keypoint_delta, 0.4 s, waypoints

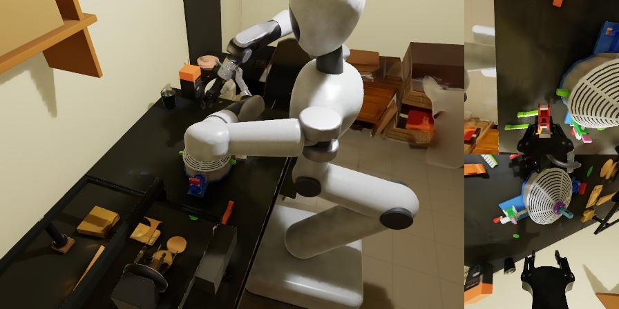R -107 732 1066, -51 84 -19, -42 -44 -80, 53. L 59 883 966, 4 97 25, -99 0 15, 27. Camera 976, 0 69 72, 100 0 0

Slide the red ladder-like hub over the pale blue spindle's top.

R500500500500500500500500500 L389386492531501496478501502
